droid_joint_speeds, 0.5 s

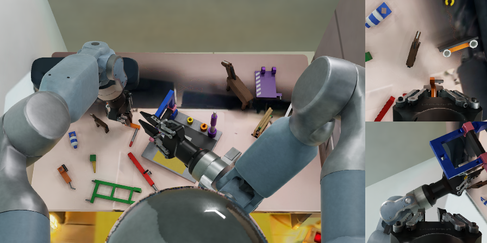R joints 27 76 -127 99 -141 0 -74, 505 47 209, 74 66 -11, -35 25 -90, 24. L joints -21 -86 111 -32 134 11 -55, 590 94 14, -8 -16 -98, 90 -44 0, 9. Camera 5 8 1215, 43 -5 -90, -11 -99 0

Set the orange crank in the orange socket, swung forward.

[0.00, 0.00, 0.00, 0.00, 0.00, 0.00, 0.00, 0.76, -0.22, 0.10, -0.02, -0.29, -0.06, -0.16, -0.02, 1.00]
